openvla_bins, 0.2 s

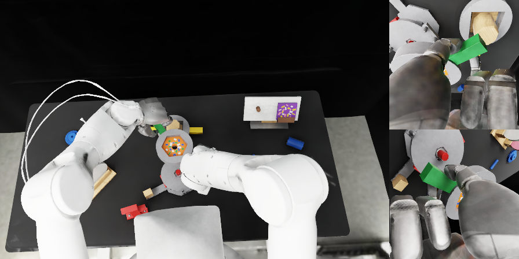R -14 122 1120, -36 51 78, -73 37 -58, 22, tips -53 -77 196, -50 -107 196, -30 -76 98, -10 -80 91, 9 -86 81. L -120 -3 1177, 2 35 94, 69 -69 24, 20, tips -44 81 191, -44 110 192, -25 80 97, -5 82 92, 13 87 82. Camera 1240, -2 -41 -91

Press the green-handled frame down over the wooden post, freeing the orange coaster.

129 111 126 128 125 121 0 128 128 128 128 128 128 128 128 128 128 128 128 128 128 128 124 114 124 127 125 120 0 128 128 128 128 128 128 128 128 128 128 128 128 128 128 128
